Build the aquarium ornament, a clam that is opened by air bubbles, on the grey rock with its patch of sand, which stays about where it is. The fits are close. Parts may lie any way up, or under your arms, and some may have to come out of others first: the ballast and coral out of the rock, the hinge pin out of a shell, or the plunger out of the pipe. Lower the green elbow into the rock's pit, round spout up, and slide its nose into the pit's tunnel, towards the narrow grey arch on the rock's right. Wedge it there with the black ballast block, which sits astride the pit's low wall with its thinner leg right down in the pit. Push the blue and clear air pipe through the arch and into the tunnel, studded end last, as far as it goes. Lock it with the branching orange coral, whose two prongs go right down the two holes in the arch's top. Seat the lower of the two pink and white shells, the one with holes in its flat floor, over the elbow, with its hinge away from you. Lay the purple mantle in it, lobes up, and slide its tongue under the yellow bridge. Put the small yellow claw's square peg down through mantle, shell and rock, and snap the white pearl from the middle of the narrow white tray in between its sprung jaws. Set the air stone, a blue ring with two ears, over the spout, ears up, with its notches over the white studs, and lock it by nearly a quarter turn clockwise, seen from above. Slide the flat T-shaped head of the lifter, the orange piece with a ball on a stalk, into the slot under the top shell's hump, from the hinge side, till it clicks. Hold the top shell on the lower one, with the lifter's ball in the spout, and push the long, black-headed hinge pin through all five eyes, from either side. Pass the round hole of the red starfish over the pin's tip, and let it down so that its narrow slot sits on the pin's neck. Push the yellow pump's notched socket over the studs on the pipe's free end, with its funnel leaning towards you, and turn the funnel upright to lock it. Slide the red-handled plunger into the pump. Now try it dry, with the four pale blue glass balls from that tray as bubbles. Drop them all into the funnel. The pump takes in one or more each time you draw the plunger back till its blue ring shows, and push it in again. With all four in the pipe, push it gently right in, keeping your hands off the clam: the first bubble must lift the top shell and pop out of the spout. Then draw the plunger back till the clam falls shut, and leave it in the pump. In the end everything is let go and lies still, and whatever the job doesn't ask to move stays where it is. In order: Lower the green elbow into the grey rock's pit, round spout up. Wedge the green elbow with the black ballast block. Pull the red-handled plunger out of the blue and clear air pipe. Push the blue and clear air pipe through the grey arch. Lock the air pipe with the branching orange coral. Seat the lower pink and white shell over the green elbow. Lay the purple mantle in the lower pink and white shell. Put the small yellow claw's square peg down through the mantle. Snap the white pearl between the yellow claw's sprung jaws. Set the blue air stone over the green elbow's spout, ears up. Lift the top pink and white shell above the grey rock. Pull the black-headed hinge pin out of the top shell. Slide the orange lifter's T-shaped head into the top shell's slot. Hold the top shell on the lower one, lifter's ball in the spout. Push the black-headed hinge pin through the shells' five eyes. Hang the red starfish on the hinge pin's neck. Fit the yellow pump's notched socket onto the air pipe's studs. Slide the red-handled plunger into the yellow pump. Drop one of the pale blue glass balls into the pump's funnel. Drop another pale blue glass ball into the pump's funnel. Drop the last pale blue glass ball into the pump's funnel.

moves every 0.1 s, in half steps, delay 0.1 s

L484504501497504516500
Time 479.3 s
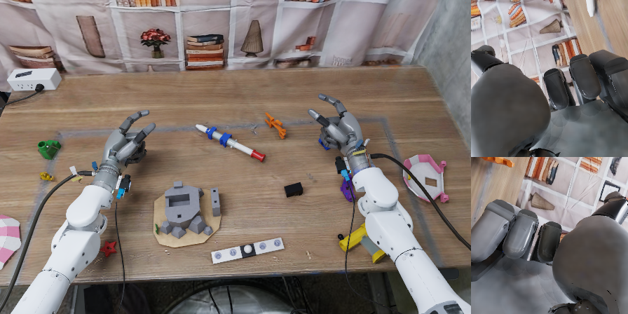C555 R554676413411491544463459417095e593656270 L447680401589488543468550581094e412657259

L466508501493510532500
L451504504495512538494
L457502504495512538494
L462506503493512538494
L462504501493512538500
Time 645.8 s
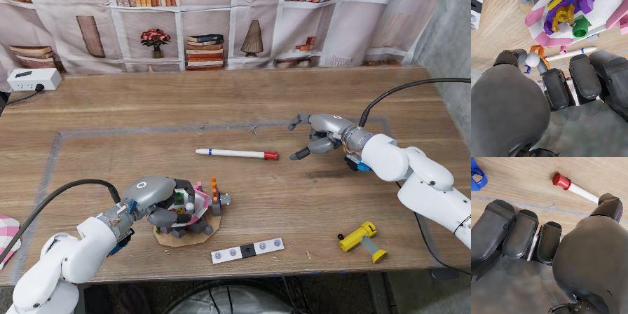C555 R541685390450587503494500400080e618629274 L476685344550586506492498600016e398649225

L469528511
L477520508500496500500
L481516506
L486514505500496500500
L488512505
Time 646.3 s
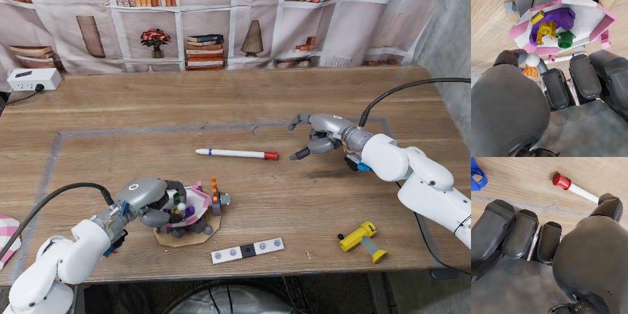C555 R541685390450587503494500400080e618629274 L471690346549587508488498599016e398649224

L488512505
L488512505500498498500
L487510507
L492506505
L496502502
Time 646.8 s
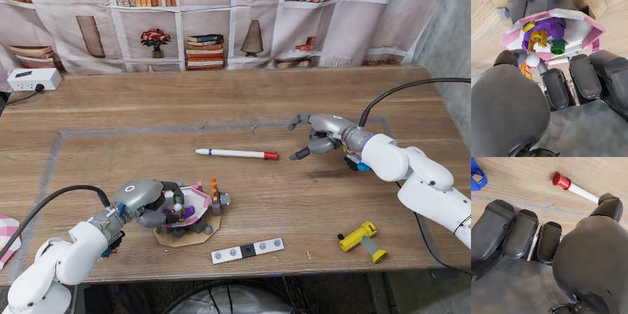C555 R541685390450587503494500400080e618629274 L469693347550586508487498599016e398649224

hold
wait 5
L500508502498498500500
L498514502
L500518502
L502518500
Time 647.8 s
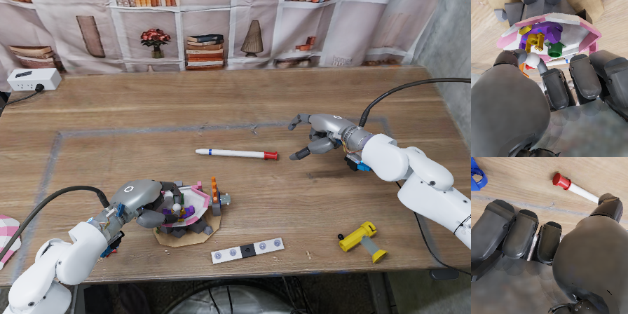C555 R541685390450587503494500400080e618629274 L468694348550586508486499599016e399649224

L502516498
L502516498
L502518498
L500522498
L500518496
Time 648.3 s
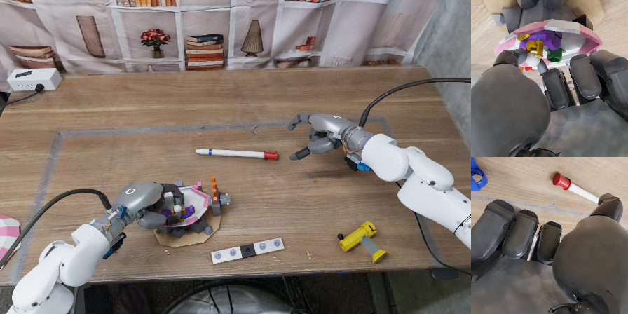C555 R541685390450587503494500400080e618629274 L468697348550586509486498599016e399650224

L500508498
hold
hold
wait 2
R517508508502514504493 L500502500498500502516
R533516517503530506493 L500502498498500502516
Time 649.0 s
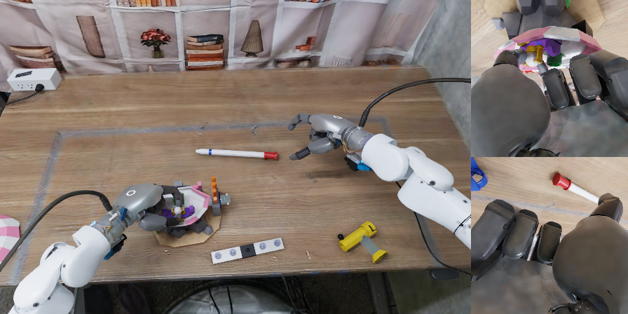C555 R542685391450586505492500400079e618629273 L468698348550586508486499599017e399650224

R541526514503536506490 L498488498498500500510
R535524511505534508494 L496470498
R537522513505534508491 L479458510502498500500
R537522513503534508494 L468454519
R535520513503530508491 L455462534502494502500
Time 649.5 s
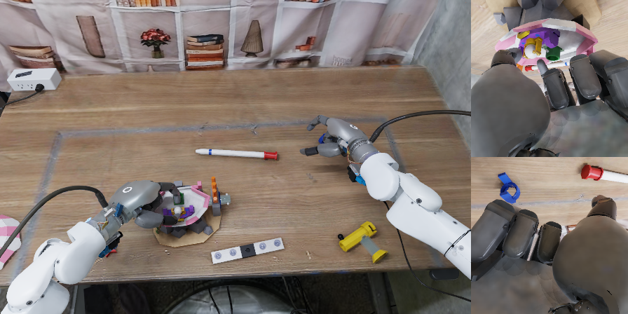C555 R553691396449582526459504409061e616635267 L465693348550586507485500599028e398649225

R531518513503528506494 L446470548502494502500
R527516510502522504500 L450478544502494502500
R523514508502520504493 L446484548502494502500
R527512512503522506493 L446486550500494500500
R529516511503524506500 L437486555500492500500
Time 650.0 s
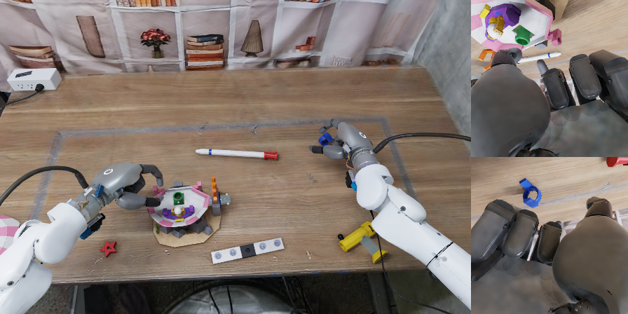C555 R559693399451578538442504418049e612642265 L455689358549586510481500598028e396647229

R520512506502514502500 L461488535
R518512506502514502494 L463490535502496502500
R525512510502520504494 L454490542500496502500
R527516512501524506500 L441488553500492502500
R519508510502514502500 L465490533
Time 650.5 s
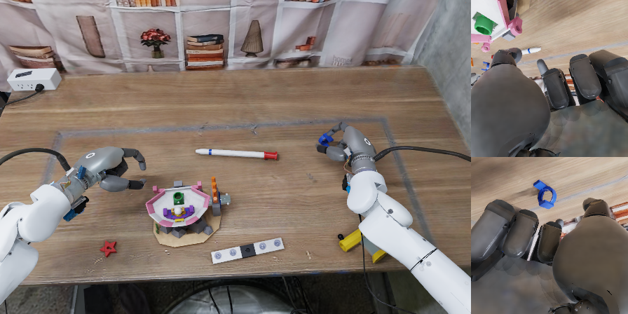C555 R564697401455576548429503429041e607648264 L443687368548587512477499597028e394647236

R517506509502512502500 L469492530
R521506510504516502500 L467494533500498500500
R519508508502516504500 L459492537500494500500
R517508508502514502500 L469492530
R517504509502512502500 L476494522
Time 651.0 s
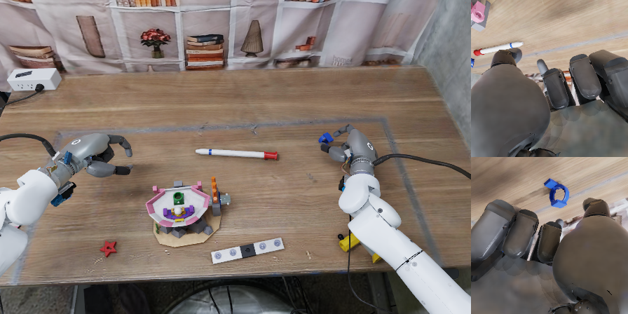C555 R569699404460573555420502440041e601653264 L434685377548587514473499596028e394646242

R512504505500506502500 L485496515
R514502505502508502500 L494498505
R515504507502512502500
R515508507502512502500
R515504507502512502500
